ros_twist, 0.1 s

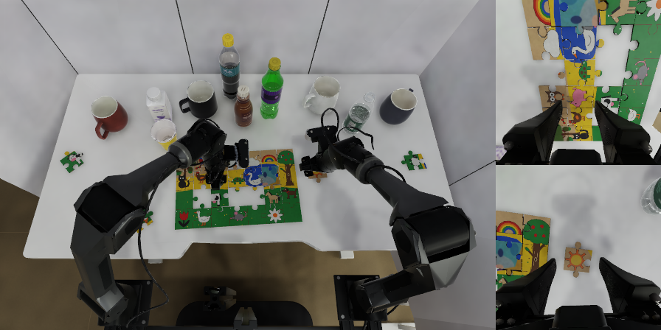R 346 -223 39, 27 4 -96, 20 -98 2, 74. L 323 67 42, 0 -2 -100, -100 -4 0, 54. Camera 0 -8 850, 39 -1 -92, -1 -100 0

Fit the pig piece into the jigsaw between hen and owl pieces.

right_twist: {linear: {x: -0.004, y: 0.008, z: -0.004}, angular: {x: 0.01, y: 0.06, z: 0.71}}
right_gripper: {position: 0.083}
left_twist: {linear: {x: 0.002, y: -0.004, z: -0.014}, angular: {x: 0.00, y: 0.00, z: 0.00}}
left_gripper: {position: 0.043}
